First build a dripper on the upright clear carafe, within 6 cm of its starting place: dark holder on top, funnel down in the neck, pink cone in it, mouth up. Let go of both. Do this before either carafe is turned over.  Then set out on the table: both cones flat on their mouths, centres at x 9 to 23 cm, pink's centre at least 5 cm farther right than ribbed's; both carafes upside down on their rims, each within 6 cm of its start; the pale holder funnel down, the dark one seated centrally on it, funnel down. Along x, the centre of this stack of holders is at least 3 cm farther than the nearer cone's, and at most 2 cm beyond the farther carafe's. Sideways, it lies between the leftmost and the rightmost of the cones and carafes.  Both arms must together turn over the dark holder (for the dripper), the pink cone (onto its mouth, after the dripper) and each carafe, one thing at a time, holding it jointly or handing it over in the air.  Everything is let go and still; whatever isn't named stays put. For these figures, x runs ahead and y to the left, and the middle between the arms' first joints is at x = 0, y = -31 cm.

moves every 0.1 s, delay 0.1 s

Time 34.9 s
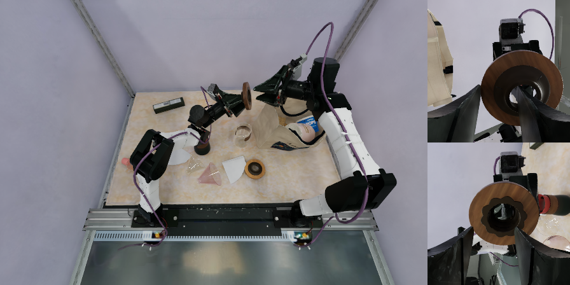C560 R529619371414517548527595514052 L530633376584462539465408484045

R495497500 L499496497
R495495500 L498493497502500498490
R496493500500500500500 L497491497503500498490
R496491500 L496488496504500497490
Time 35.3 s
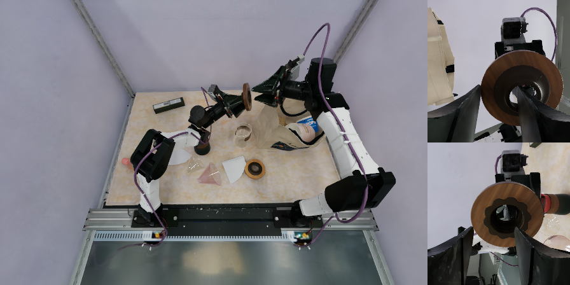C560 R528620371413518547527595513052 L530634376584462538465408484045

R496489500 L496487496504499497490
R496487500501500499500 L495485496504499497490
R497486499 L496487497503499497490
R497486498 L496488497503499498490
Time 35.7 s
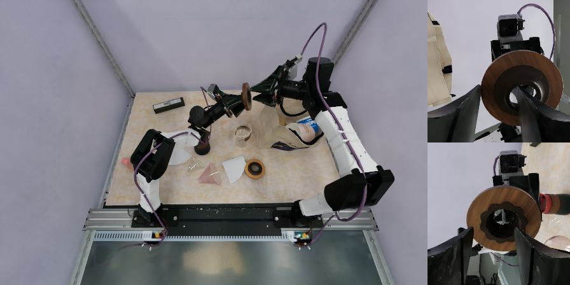C560 R526620372413518546527595513052 L529633375583460538464408482045

R496487498 L497489497503500498490
R494488498 L497490497
R493486498500500499500 L497490497
R494486498499500498500 L497490498
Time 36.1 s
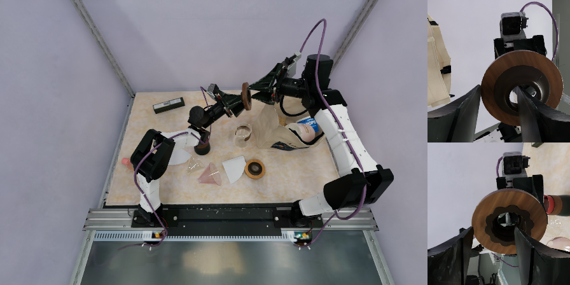C560 R524618372413518546527595514052 L529632375583459537463409481045

R495487498 L497490498
R495491498 L497491498
R494495497 L497491499
R493497498 L497491499
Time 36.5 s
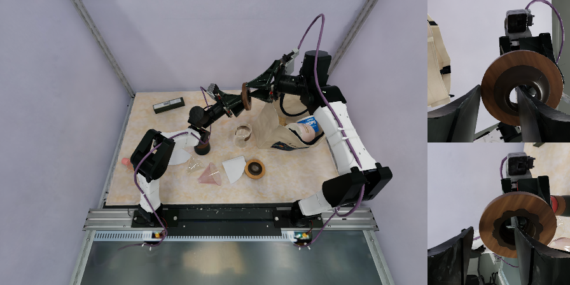C560 R522616372413520546528595513052 L529632375583459537463409481045

R492497499 L497491499
R492497500 L497491499
R492497501 L497491499
R495496501 L498491498
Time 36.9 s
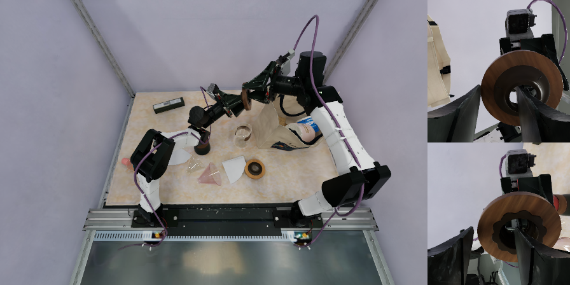C560 R519617372413521545529595512052 L529632375583459537463409481045

R498495501 L498491498
R501494501 L498491498
R501493501 L498492499
R501493500 L498492499
